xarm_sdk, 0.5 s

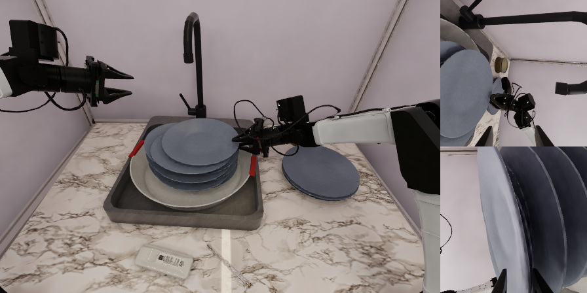R 450 -57 136, 20 90 -38, -13 -37 -92, 23. L 453 236 320, 55 -77 -33, 17 -28 95, 38. Camera -79 1 563, 77 -1 -64, 0 -100 2
right.set_servo_cartesian([449.9, -56.6, 136.5, -112.6, 2.5, -13.3])
right.set_gripper_position(212)
left.set_servo_cartesian([453.3, 236.2, 319.9, 109.0, -1.2, 35.1])
left.set_gripper_position(343)

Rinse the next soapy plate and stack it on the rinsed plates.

right.set_servo_cartesian([450.6, -56.0, 156.5, -110.7, 1.3, -13.5])
right.set_gripper_position(0)
left.set_servo_cartesian([453.2, 236.2, 319.9, 109.0, -1.2, 35.0])
left.set_gripper_position(344)
